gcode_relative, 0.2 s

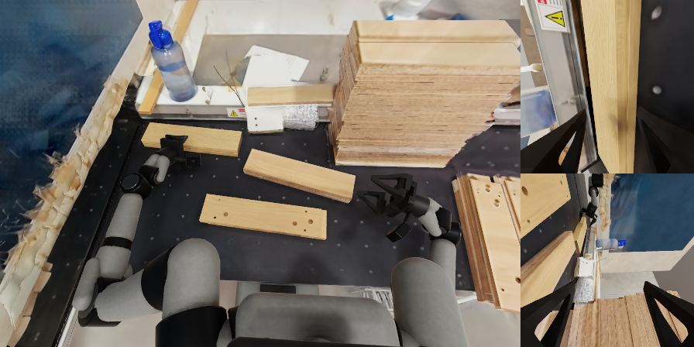R 326 -192 185, 37 93 5, -1 -5 100, 86. L 535 369 56, 81 -25 -53, -53 7 -84, 63. Camera 43 61 738, 49 4 -87, 5 -100 -2

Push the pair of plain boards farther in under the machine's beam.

T1 G91 G1 X-0.2 Y0.4 Z-0.4 A0.1 B0.0 C0.2 S86.3
T2 G91 G1 X-1.0 Y-0.7 Z-2.0 A-0.3 B0.3 C-0.4 S64.1
